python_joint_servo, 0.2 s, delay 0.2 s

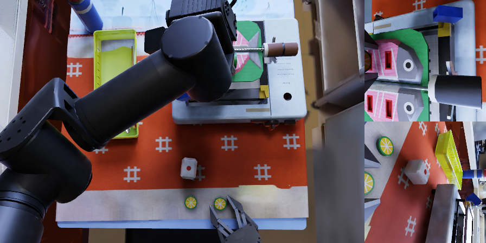R joints -4 -43 97 -85 -22 -36 -50, 163 -74 20, 80 47 -37, 51 -86 0, 43. L joints -55 3 -64 -75 163 -59 73, 492 -75 192, 1 -35 -94, 100 1 0, 33. Camera 230 11 843, 19 2 -98, 1 -100 -2
right.servo_j([-0.072, -0.742, 1.691, -1.491, -0.378, -0.623, -0.871])
right.gripper.move(0.043)
left.servo_j([-0.955, 0.045, -1.122, -1.303, 2.844, -1.027, 1.272])
left.gripper.move(0.033)

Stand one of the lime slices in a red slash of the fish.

right.servo_j([-0.069, -0.733, 1.689, -1.470, -0.380, -0.635, -0.867])
right.gripper.move(0.044)
left.servo_j([-0.954, 0.045, -1.120, -1.297, 2.845, -1.023, 1.271])
left.gripper.move(0.000)
